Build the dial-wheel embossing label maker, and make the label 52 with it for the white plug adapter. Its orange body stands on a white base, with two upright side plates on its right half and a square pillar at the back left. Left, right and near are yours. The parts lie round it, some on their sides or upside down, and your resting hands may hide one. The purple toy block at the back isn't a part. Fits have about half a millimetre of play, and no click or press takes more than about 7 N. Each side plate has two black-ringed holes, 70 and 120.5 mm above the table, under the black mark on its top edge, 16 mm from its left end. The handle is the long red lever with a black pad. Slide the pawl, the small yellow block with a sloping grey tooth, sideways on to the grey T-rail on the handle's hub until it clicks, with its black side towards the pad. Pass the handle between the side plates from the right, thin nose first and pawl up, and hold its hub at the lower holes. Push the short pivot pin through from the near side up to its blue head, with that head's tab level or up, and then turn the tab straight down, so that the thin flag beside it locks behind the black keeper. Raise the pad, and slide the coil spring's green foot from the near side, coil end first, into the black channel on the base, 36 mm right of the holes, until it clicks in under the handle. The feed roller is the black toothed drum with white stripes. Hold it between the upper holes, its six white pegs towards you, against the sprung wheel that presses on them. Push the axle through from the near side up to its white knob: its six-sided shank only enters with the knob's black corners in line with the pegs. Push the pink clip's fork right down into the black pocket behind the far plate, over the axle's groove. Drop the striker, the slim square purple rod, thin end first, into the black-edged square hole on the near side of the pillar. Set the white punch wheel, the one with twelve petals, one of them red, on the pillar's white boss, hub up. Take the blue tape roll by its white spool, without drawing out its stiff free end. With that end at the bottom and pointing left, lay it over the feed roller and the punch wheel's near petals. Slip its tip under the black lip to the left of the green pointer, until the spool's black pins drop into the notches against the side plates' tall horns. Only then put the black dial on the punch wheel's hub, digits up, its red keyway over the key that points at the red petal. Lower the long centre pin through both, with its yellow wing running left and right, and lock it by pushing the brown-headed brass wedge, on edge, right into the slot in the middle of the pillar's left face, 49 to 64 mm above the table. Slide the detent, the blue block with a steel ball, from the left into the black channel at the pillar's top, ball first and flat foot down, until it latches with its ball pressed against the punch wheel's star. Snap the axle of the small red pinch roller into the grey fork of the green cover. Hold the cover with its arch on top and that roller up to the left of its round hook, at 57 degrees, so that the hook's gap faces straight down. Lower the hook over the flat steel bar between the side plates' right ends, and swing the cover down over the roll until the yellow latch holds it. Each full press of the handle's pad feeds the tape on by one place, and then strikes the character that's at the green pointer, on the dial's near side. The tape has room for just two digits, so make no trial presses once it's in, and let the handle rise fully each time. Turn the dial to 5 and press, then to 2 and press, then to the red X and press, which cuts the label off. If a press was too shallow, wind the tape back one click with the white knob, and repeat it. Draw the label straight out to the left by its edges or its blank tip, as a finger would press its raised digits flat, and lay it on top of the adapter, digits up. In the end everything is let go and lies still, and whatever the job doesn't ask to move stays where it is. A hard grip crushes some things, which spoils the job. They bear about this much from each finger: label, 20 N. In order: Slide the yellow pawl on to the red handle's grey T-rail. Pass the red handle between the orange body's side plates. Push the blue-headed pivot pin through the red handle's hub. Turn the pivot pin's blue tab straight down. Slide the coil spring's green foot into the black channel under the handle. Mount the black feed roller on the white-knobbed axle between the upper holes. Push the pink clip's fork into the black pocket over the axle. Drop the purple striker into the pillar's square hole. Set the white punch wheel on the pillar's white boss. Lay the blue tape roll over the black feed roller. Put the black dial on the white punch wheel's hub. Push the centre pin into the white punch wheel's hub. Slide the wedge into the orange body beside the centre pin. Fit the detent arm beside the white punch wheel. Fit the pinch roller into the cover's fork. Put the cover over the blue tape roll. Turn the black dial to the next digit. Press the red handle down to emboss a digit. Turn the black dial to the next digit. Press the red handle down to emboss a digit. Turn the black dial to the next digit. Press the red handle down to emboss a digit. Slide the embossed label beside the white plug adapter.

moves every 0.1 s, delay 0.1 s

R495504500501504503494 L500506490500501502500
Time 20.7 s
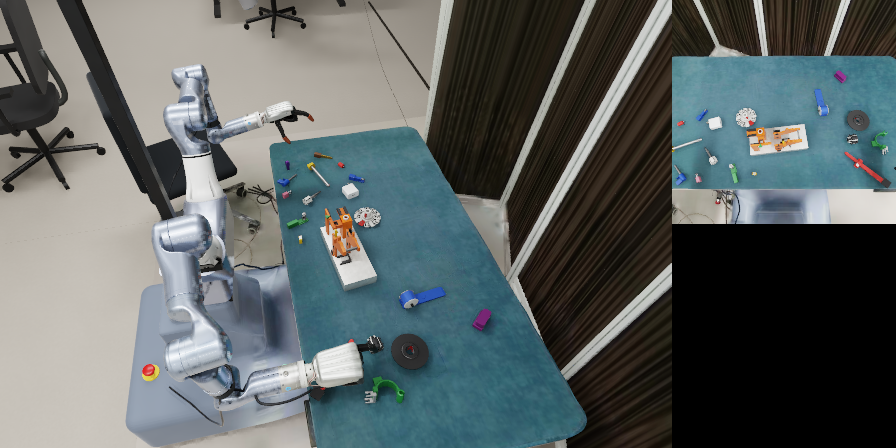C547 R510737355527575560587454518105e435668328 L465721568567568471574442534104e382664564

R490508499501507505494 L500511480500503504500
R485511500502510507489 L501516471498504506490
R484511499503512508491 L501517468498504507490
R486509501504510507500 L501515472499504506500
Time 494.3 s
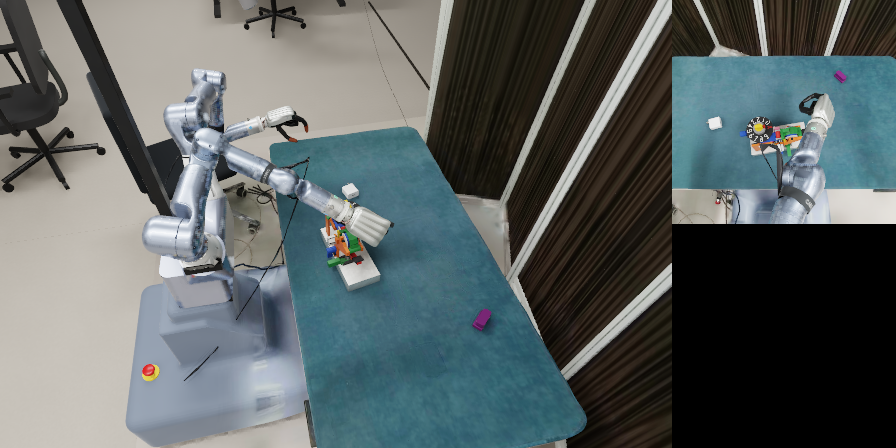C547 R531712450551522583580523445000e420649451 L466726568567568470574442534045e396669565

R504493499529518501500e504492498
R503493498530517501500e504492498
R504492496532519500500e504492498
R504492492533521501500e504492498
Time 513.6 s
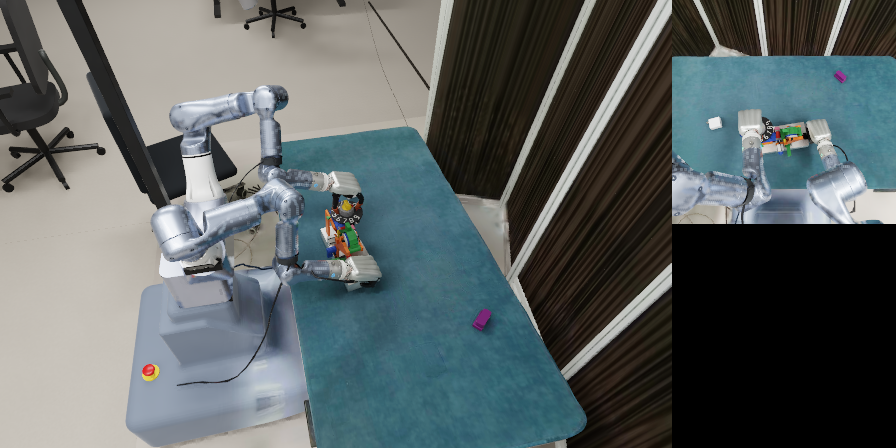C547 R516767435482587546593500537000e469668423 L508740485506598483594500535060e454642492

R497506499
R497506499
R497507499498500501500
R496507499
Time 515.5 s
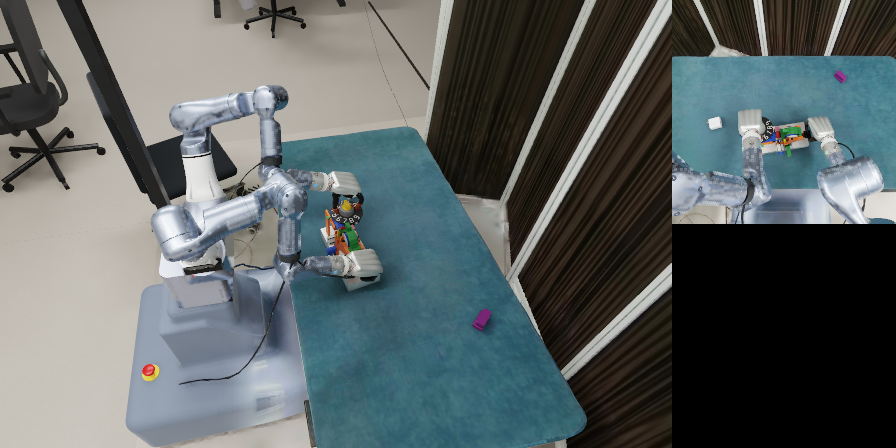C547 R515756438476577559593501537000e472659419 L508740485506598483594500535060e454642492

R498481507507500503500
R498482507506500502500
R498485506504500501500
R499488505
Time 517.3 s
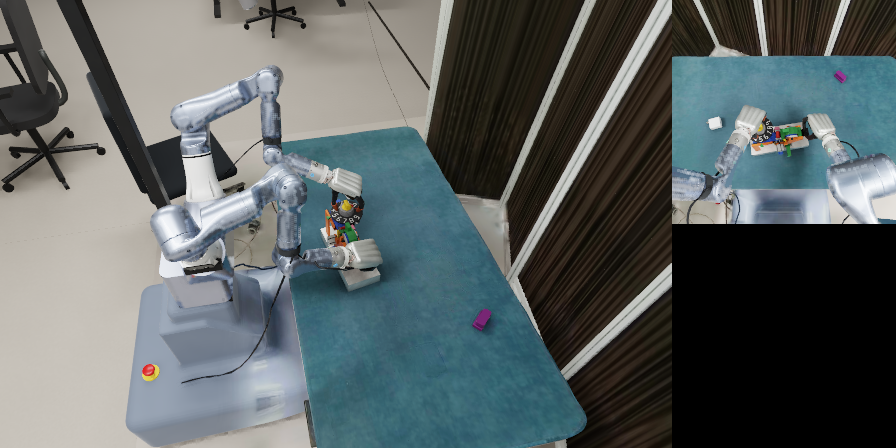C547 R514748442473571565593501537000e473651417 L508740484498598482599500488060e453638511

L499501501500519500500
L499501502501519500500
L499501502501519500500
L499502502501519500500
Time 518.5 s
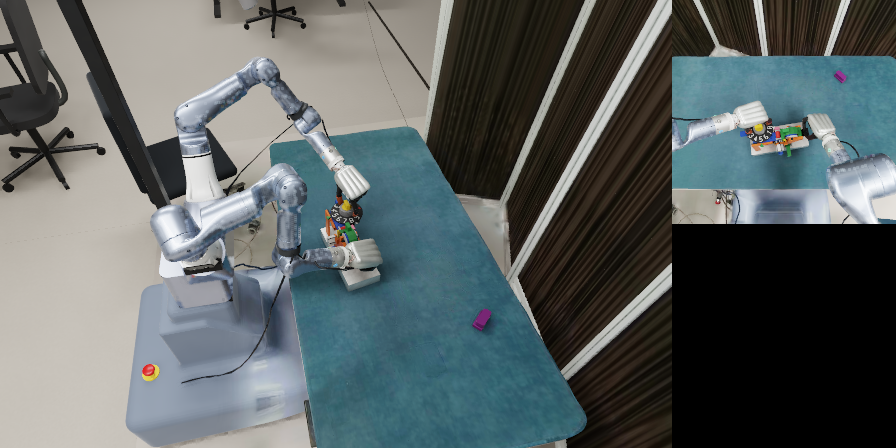C547 R514748442473571565593501537000e473651417 L508740485484598488561500420060e446645535

L499501498501521499500
L497502499501521499500
L497502499501520500500
L497502498500512500474
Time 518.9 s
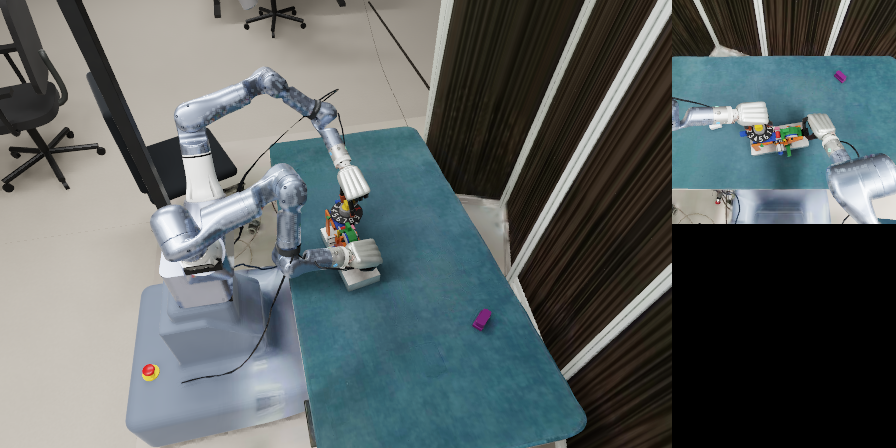C547 R514748442473571565593501537000e473651417 L508740485483598494536501407060e450652530

L497502498500505500474
L498502500500501500491
hold
hold
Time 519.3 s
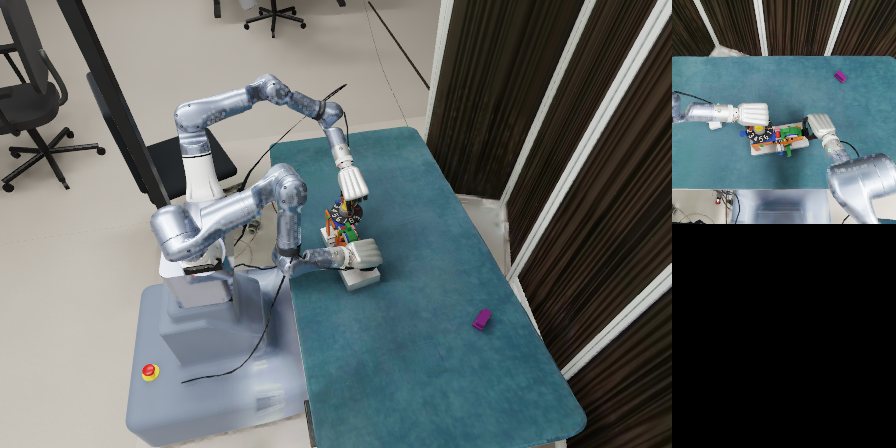C547 R514748442473571565593501537000e473651417 L507740485483598495529500404046e452657528

hold
L500501499500500501506
hold
hold
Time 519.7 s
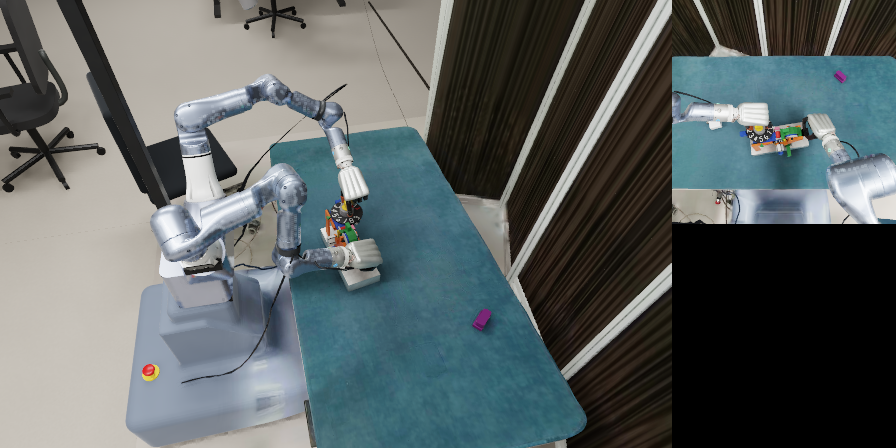C547 R514748442473571565593501537000e473651417 L507740485482598495529500404046e452656528

hold
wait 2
L499501500500492500500
L499501500500484500500
L500501500500481500500
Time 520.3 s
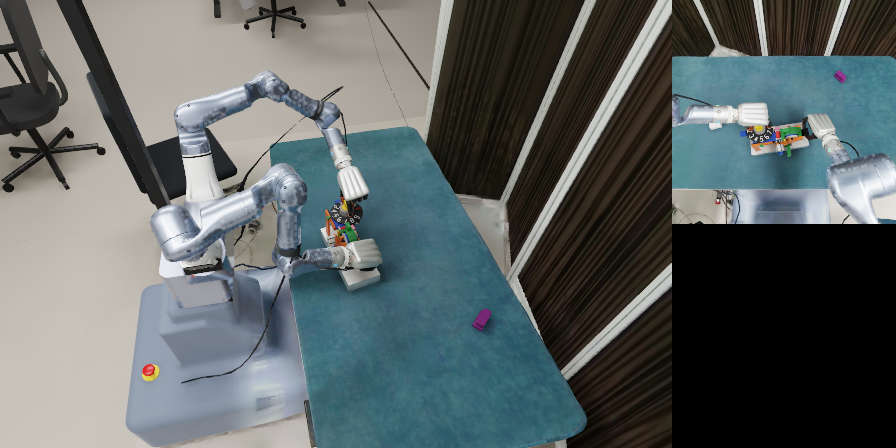C547 R514748442473571565593501537000e473651417 L507740485484598493539500408046e450652531

L500501500500481501500
L500501499500480501500
L500501499500481501500
L500501500499480502500
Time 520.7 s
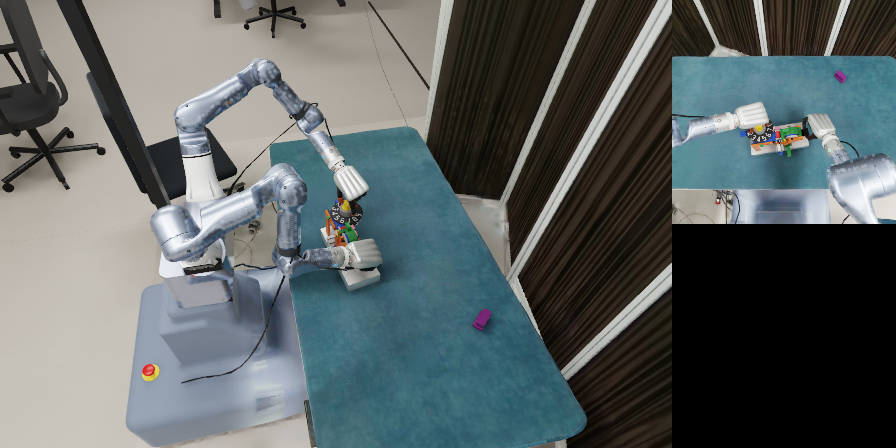C547 R514748442473571565593501537000e473651417 L507740485487599490559500419046e446645535

L500501500499480502500
L499501499498479502500
L499501499498479502500
L500501499497478503500
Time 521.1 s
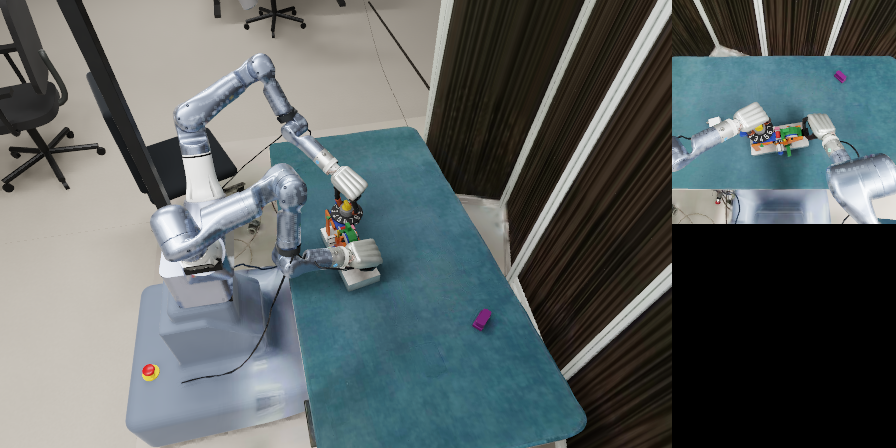C547 R514748442473571565593501537000e473651417 L507740485490599488578500437046e443643538

L500500499498479502500
L500500499499480501500
L500500499499480501500
L500500499499480500500
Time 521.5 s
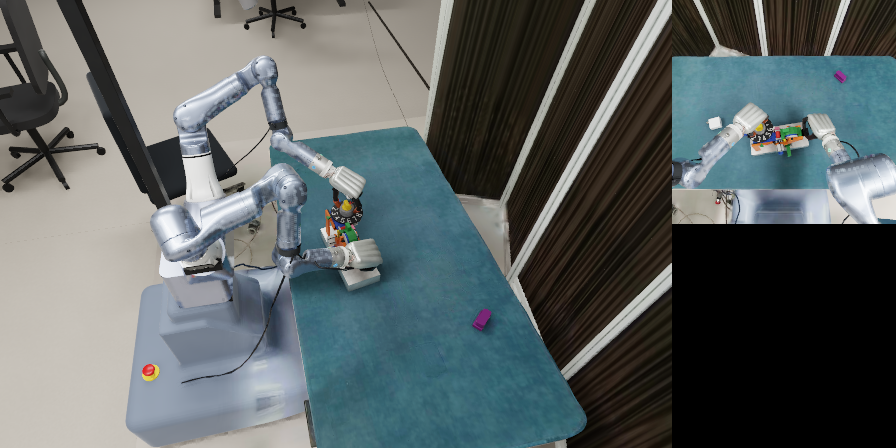C547 R514748442473571565593501537000e473651417 L507740485493598484594501466046e448641527

L500500499499481500500
L501500499499481500500
L500500498500481500500
L500501498500481500500
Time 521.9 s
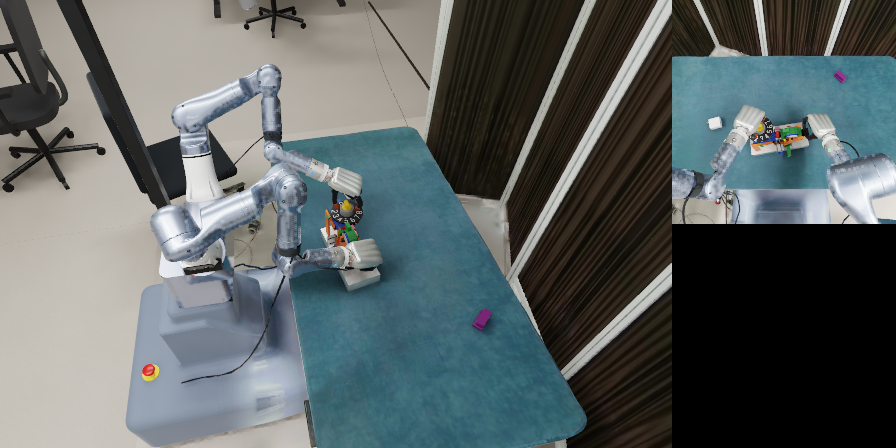C547 R514748442473571565593501537000e473651417 L508740485499598482600500493046e453641516

L501500498500482500500
L501500498500482500500
L501500498499481500500
L501500498499481500500e504511479
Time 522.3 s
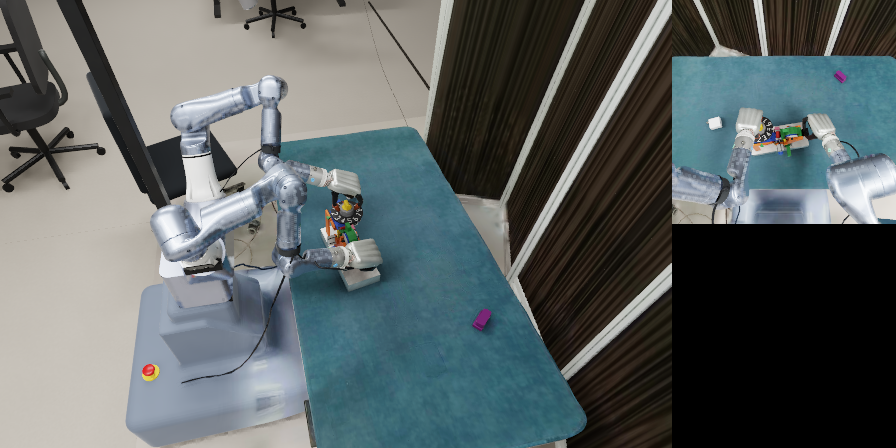C547 R514748442473571565593501537000e473651417 L507740485503598482598500520046e455644505

L501500498499481500500e503512480
L501500498499489500525
L501500498500497500525
L501500498500500500512
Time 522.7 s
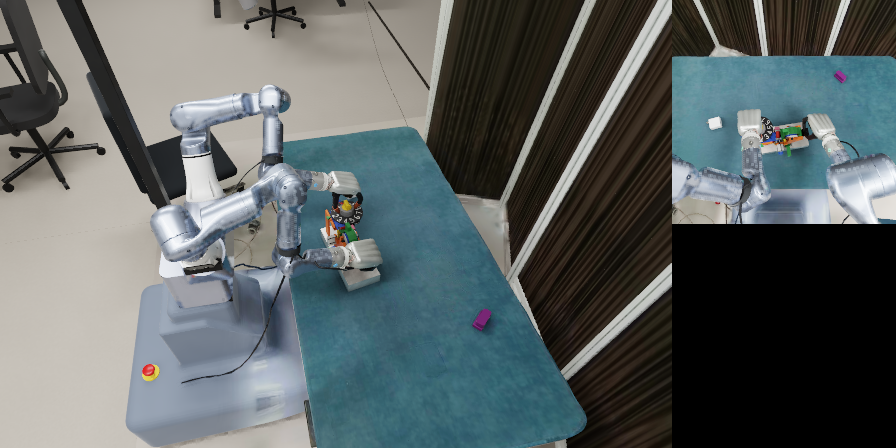C547 R514748442473571565593501537000e473651417 L508740485506598483593501536058e456646499

L500500499500500500505
L500499500
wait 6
R500503498
R500507496499500500500
R501510495498500500500
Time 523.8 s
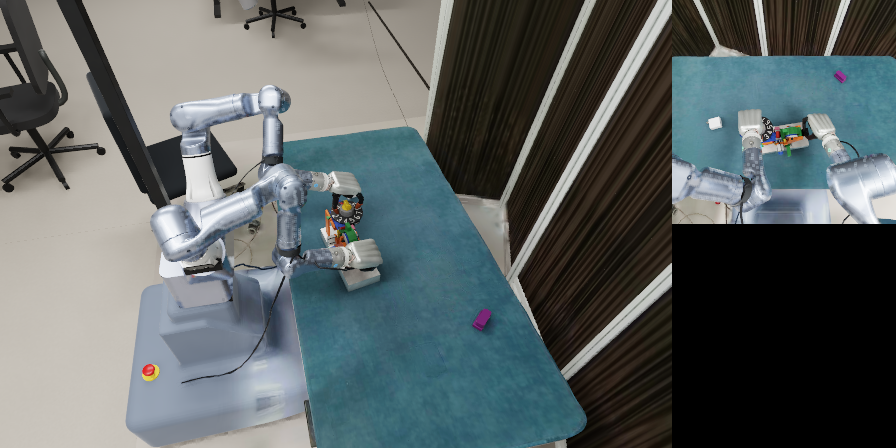C547 R514748441473571565593501537000e473652417 L508740485506598483593501536060e456646499

R501510494497500499500
R501507495
R501507495498501499500
R502509494497500499500
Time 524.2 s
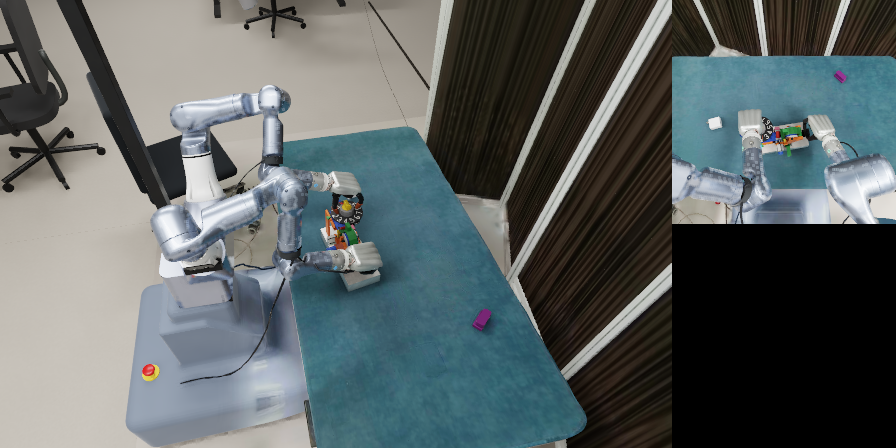C547 R515751440474573563593501537000e473655418 L508740485506598483593501536060e456646499

R501511493496500499500
R501511493496500499500
R501511493496501499500
R501511493496501499500
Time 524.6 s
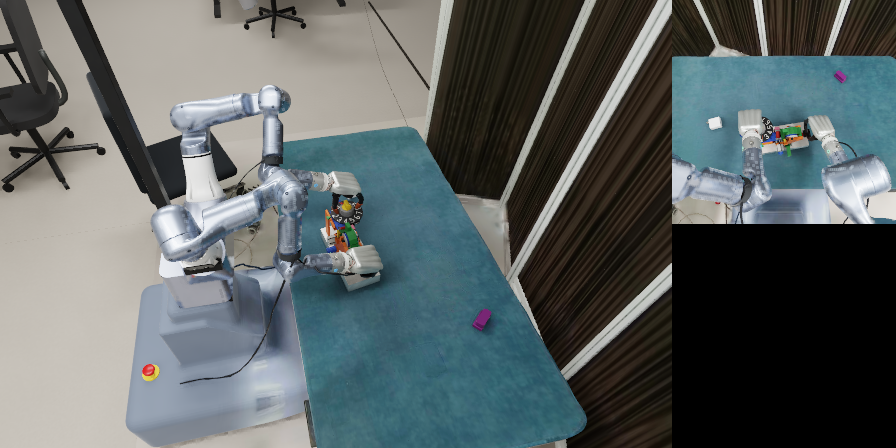C547 R515755439475576560593500538000e472657419 L508740485506598483593501536060e456646499

R500511494496500499500
R500512494495500499500
R500513494495500499500
R500512494496501499500
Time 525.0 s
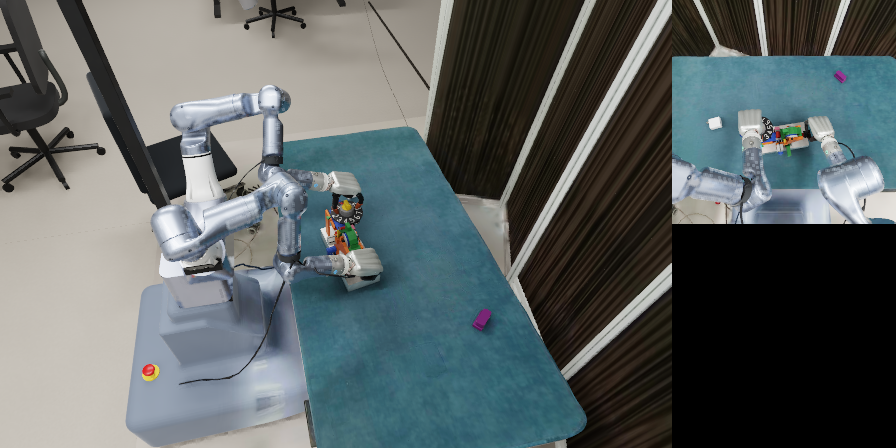C547 R516758438477579556593500538000e472660420 L508740485506598483593501536060e456646499

R499512495496501499500
R499512495496500499500
R499512497496500500500
R499512497496500500500
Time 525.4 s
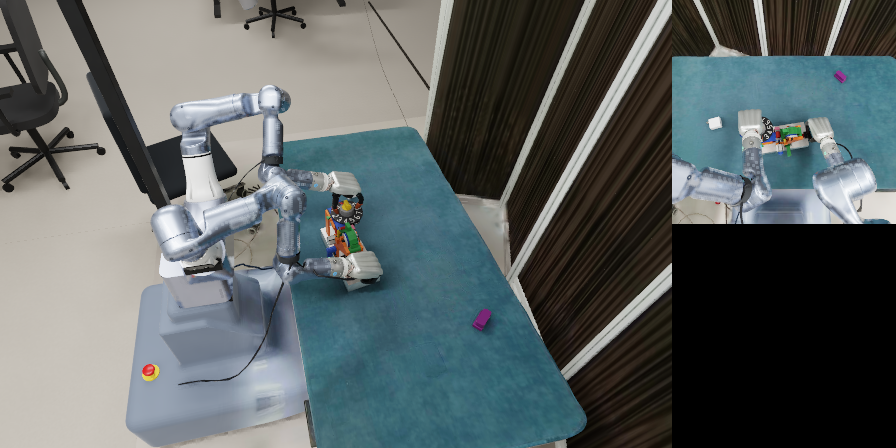C547 R516762436479583552593500537000e471664421 L508740485506598483593501536060e456646499

R499512497496500499500
R498512498496500499500
R498509498497500500500
R497507499
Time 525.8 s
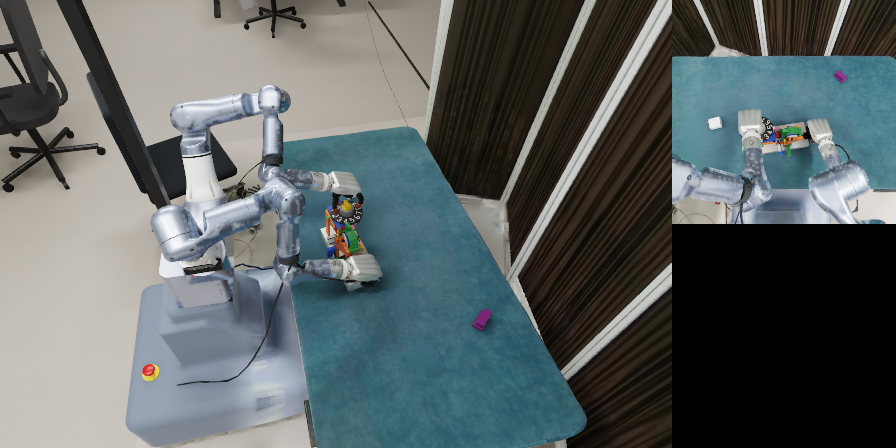C547 R516765435480585548593501537000e470666423 L508740485506598483593501536060e456646499

R497506499498500500500
R497506499
R497506499498500500500
R497507499
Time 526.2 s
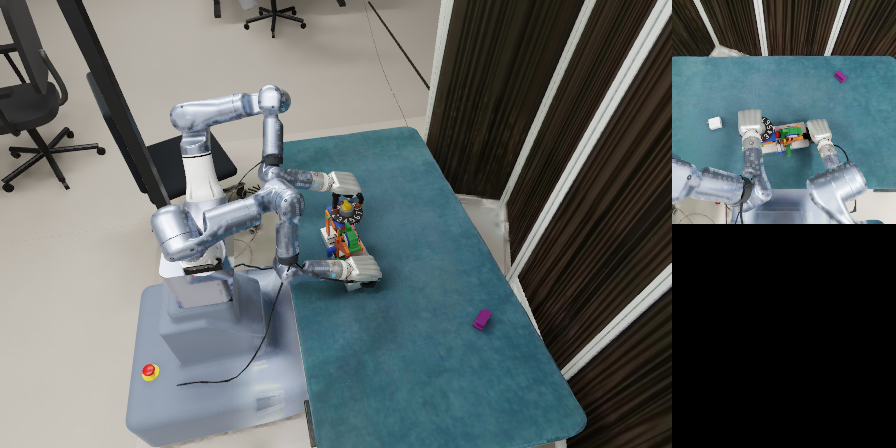C547 R516767435481586547593500537000e469668423 L508740485506598483593501536060e456646499

R497507499498500500500
R496507499
R496507498498500500500
R496507498
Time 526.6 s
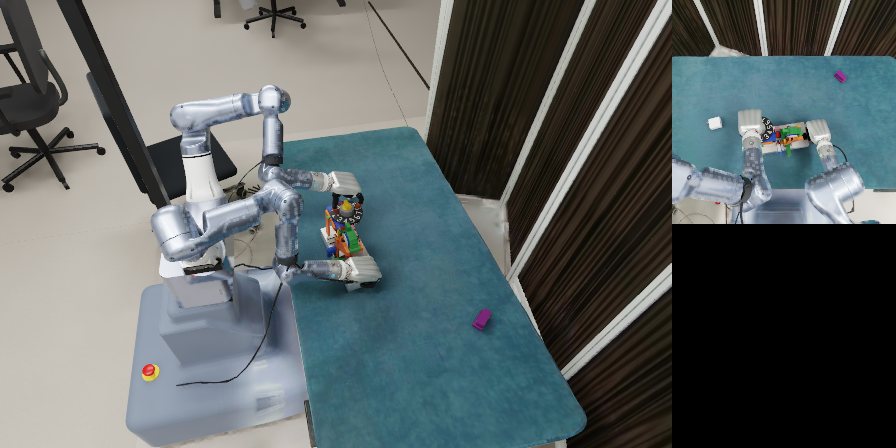C547 R516768435483587545593499537000e468669424 L508740485506598483593501536060e456646499

R495508499498500501500
R495509498497500501500
R500500500500500500500
R500500500
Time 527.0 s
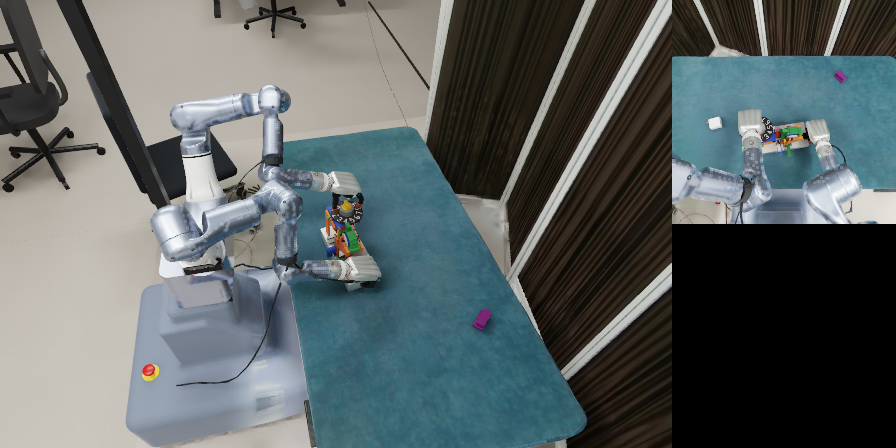C547 R517768436484588545593498537000e468670425 L508740485506598483593501536060e456646499

hold
R499502499
R499502499
R498494500502500503500
R497486500506499505500
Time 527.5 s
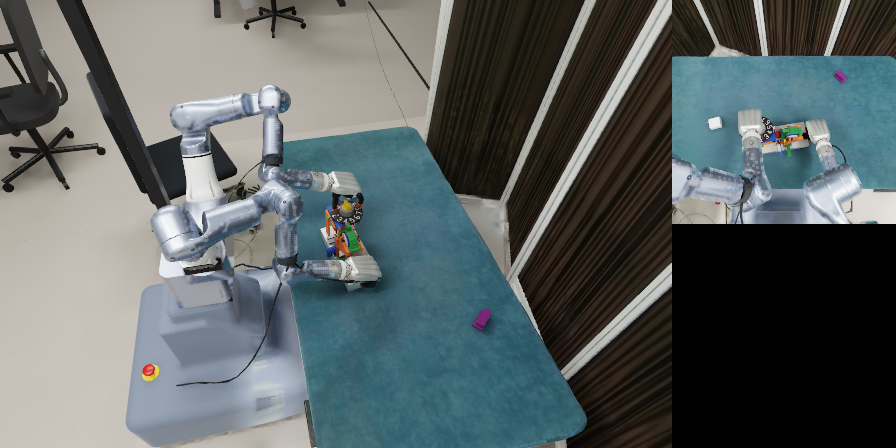C547 R517768436483587546593499537000e468669424 L508740485506598483593501536060e456646499

R498482500506499504500
R500482500506500503500
R499482501506500503500
R499481503506500502500
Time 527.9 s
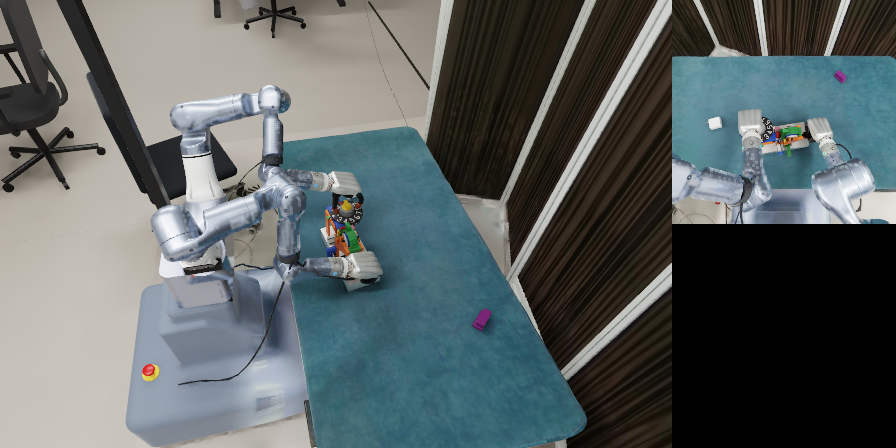C547 R516761437477581554593501538000e471662421 L508740485506598483593501536060e456646499

R498481504506500502500
R498482505506500503500
R498482506507500503500
R498483507507500502500
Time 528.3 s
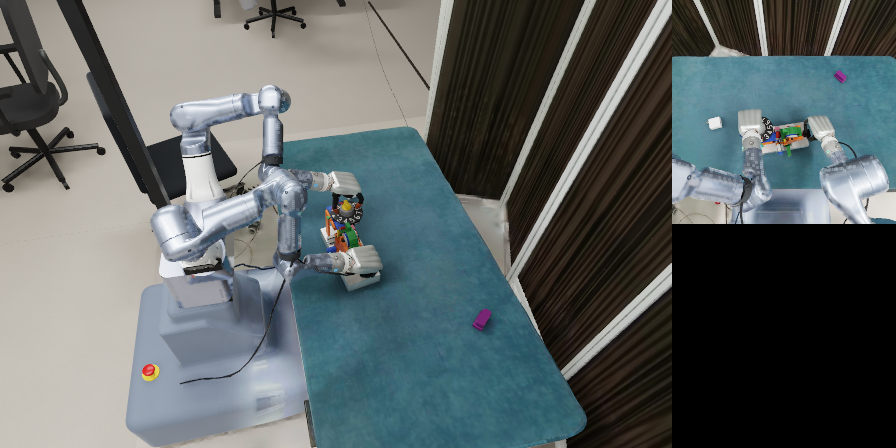C547 R515752440474573563593501538000e472656419 L508740485506598483593501536060e456646499

R498486505504500501500
R498489503
R499493502
R499498501
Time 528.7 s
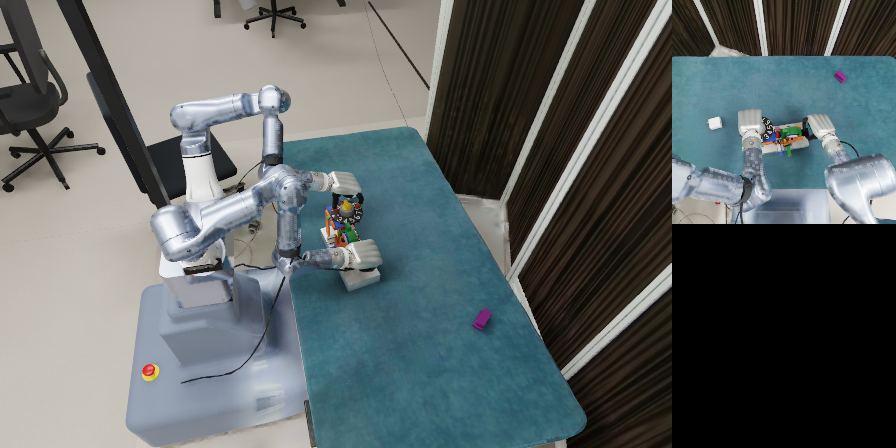C547 R514748442473571565593501538000e472652418 L508740485506598483593501536060e456646499

hold
hold
L500500500500508500500
L500500500500516500500
L501501502500518500500
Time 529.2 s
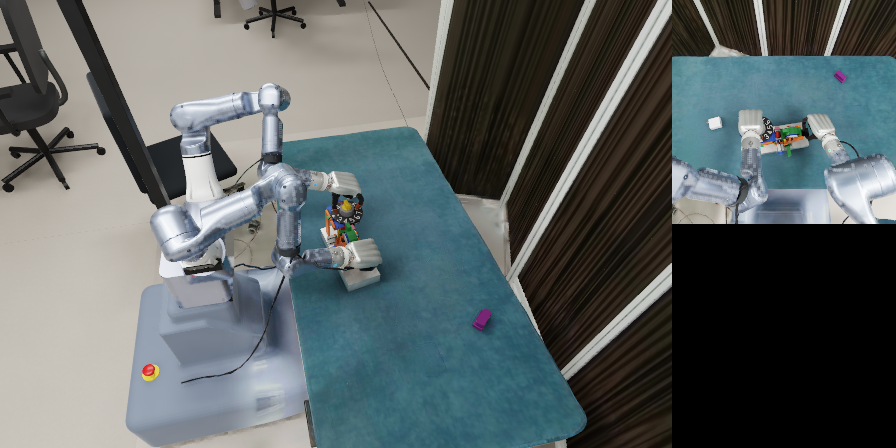C547 R514748442473571565593501538000e472652418 L508740484505598482596501528060e456645501

L501501501500518500500
L500501500500519500500
L500501500500519500500
L500501501500519500500
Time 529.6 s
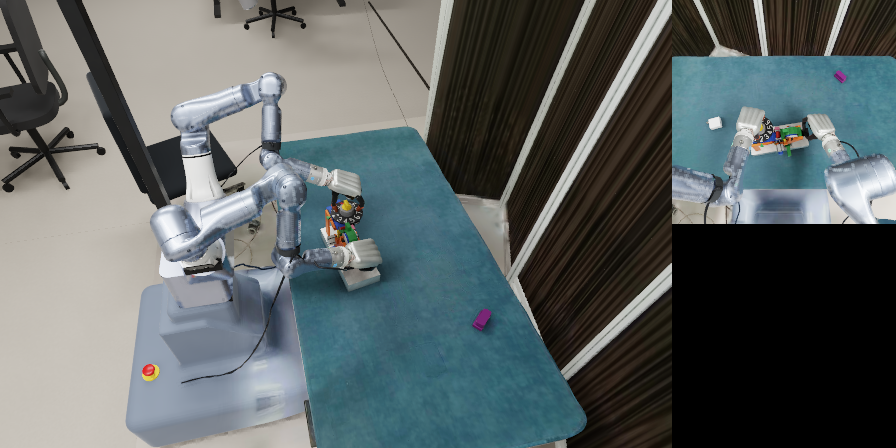C547 R514748442473571565593501538000e472652418 L508740484500598482600500501060e454643512

L499501501500519500500
L498501501500519500500
L499501501500519501500
L500501502500519501500
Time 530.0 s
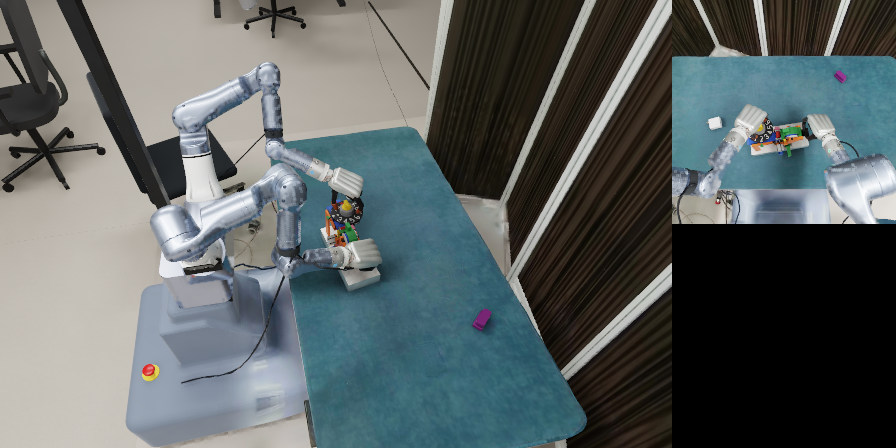C547 R514748442473571565593501538000e472652418 L508740484495598482597500474060e450641524

L499501503501519500500
L498502502501519500500
L498502501501519500500
L498502503502519500500
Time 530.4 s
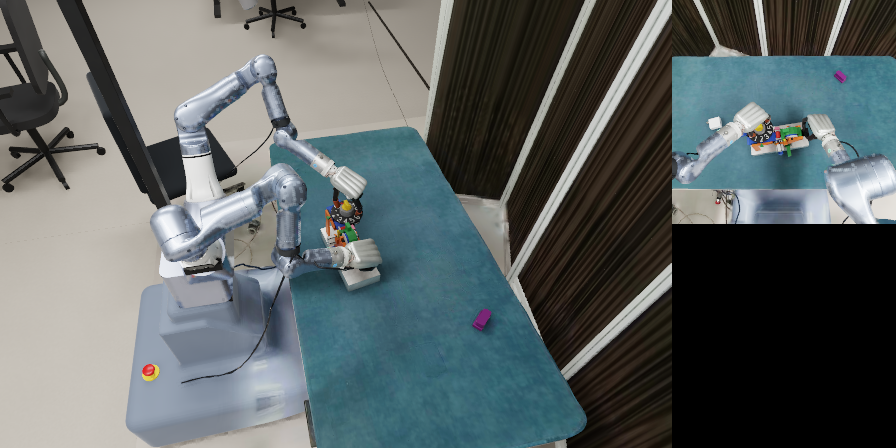C547 R514748442473571565593501538000e472652418 L508740484490598483585499447061e444643536

L499503504502519500500
L500503505503520499500
L499504505503521499500
L498504504504523498500
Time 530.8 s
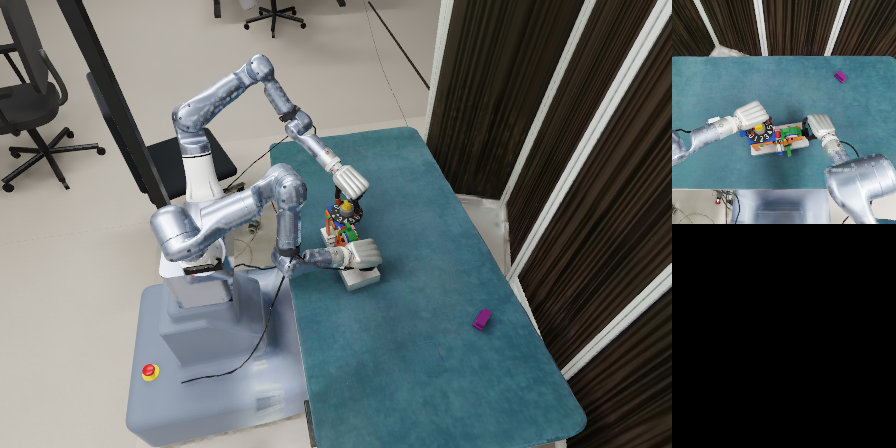C547 R514748442473571565593501538000e472652418 L508739484486598484572499431061e441647542

L497504502504524498500
L497503498502522499500
L498502499502521499500
L497502499501520500500
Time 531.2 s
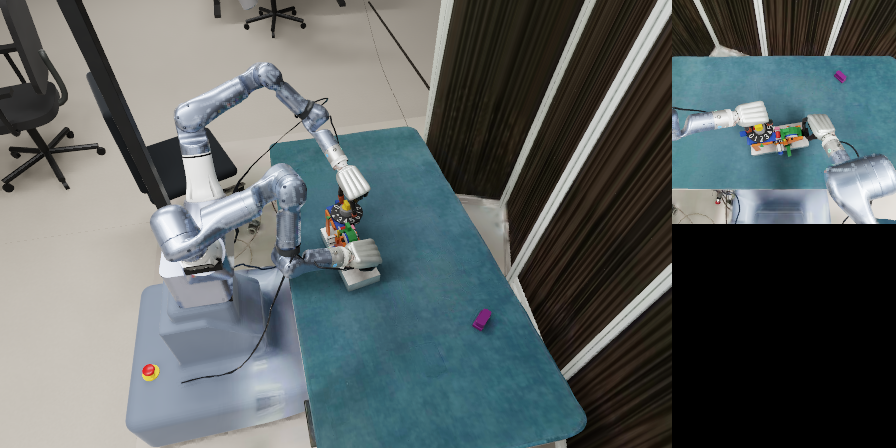C547 R514748442473571565593501538000e472652418 L508740485483598492545500411061e447650534

L497502499500520500500e512530487
L496503499500512500473
L496503499500504500473
L499502500500501500491
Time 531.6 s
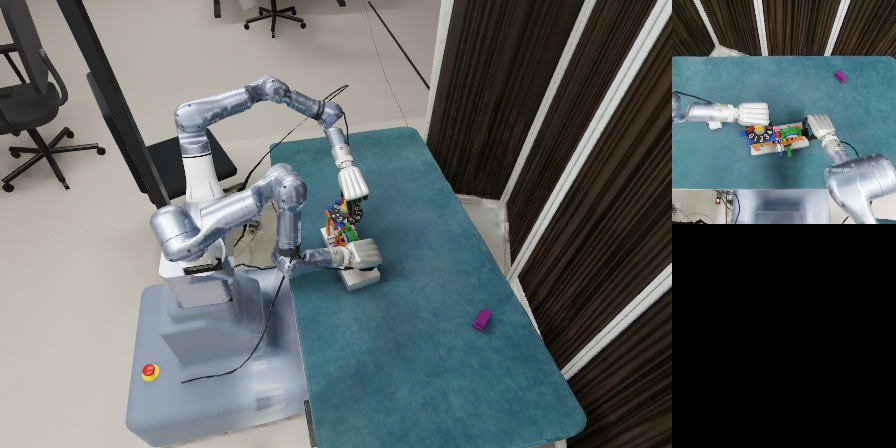C547 R514748442473571565593501538000e472652418 L507740485482598495530500404049e451657531

hold
hold
hold
L499501500500500500506
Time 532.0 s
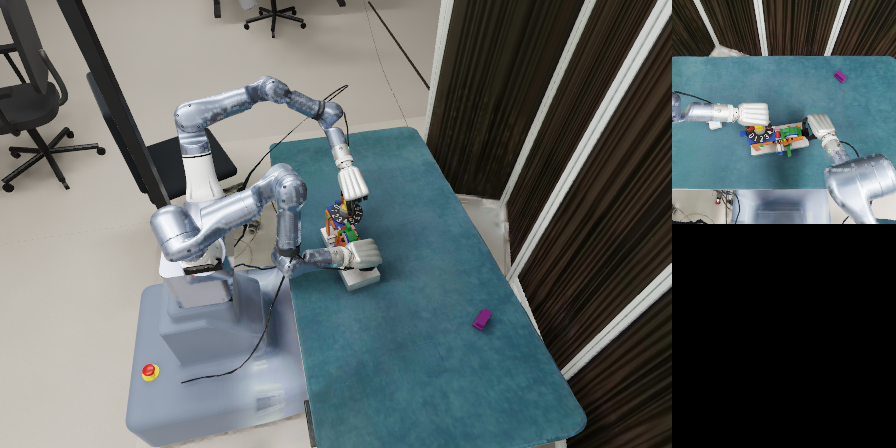C547 R514748442473571565593501538000e472652418 L507740485483598495529500404046e451658531

hold
hold
hold
hold
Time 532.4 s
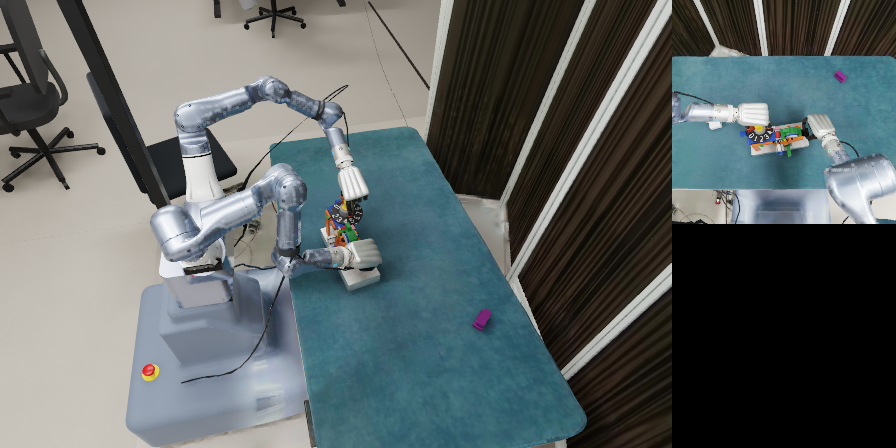C547 R514748442473571565593501538000e472652418 L507740485483598495529500404046e450656532

hold
L499501500500492501500
L499501500500484501500
L500501500500481501500
L500501500500481501500
L500501500500481501500
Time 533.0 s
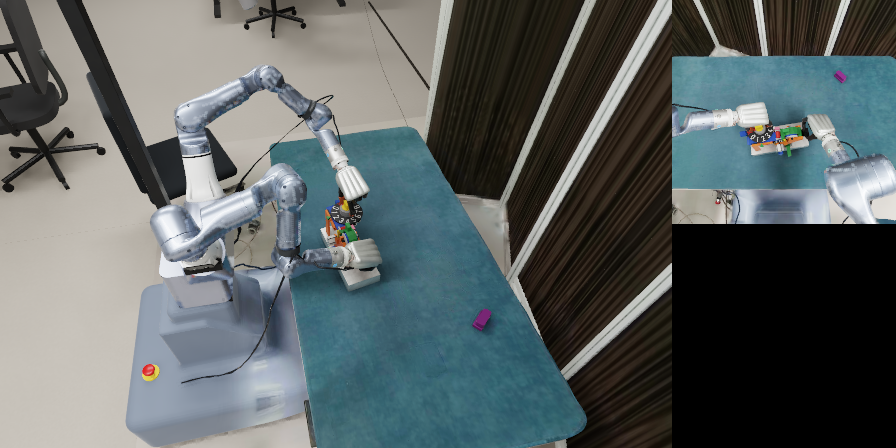C547 R514748442473571565593501538000e472652418 L507740485484598492548500412046e446650536

L500501500500480501500
L500501500500480501500
L500501500499480502500
L500500498497482502500
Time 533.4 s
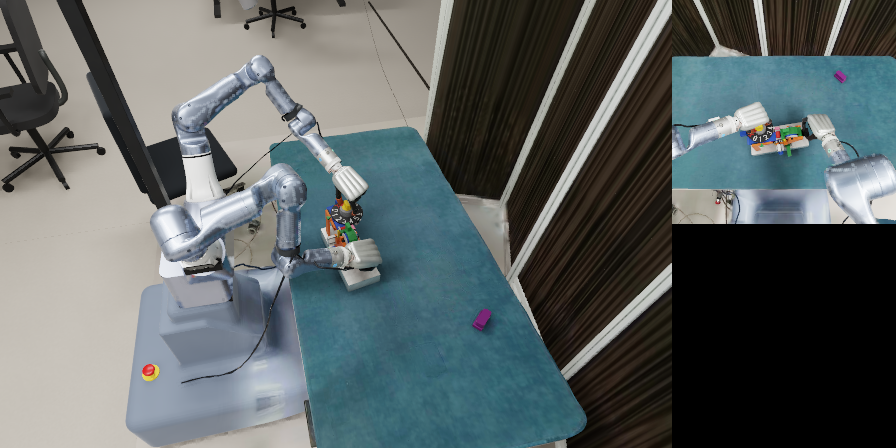C547 R514748442473571565593501538000e472652418 L507740485490599491570500429046e440647543

L499501500496485504500
L499501500496483503500e514482479
L500500499498481501500
L500500499499480501500
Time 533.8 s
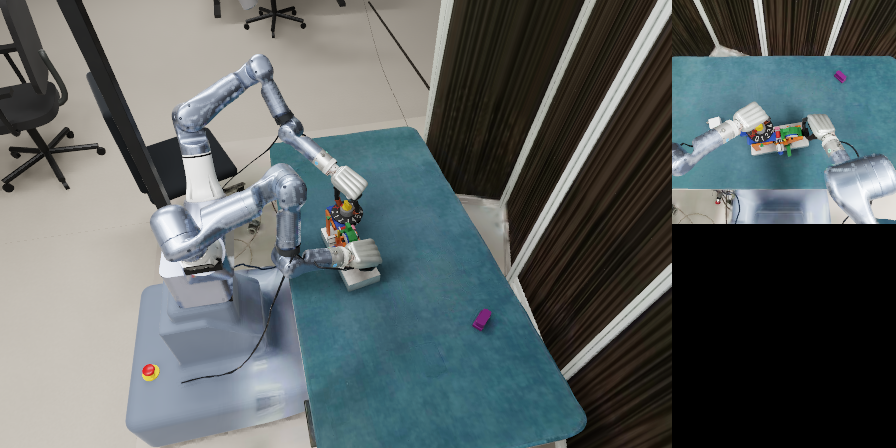C547 R514748442473571565593501538000e472652418 L508740485491599486585500447046e442646540

L500501499499480501500
L500501499499480501500
L500500499499481500500
L500500499499481500500
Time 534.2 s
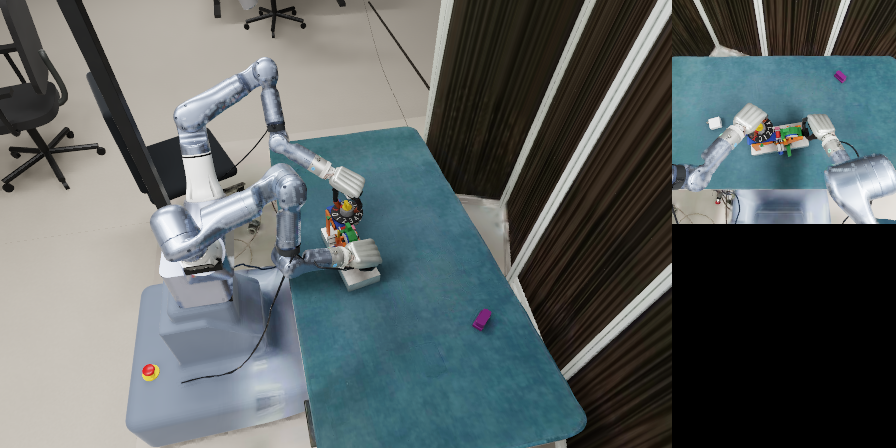C547 R514748442473571565593501538000e472652418 L508740485495598483596500473046e449643528

L500500499499481500500
L501500498500481500500
L501500498500481500500
L500501498500481500500
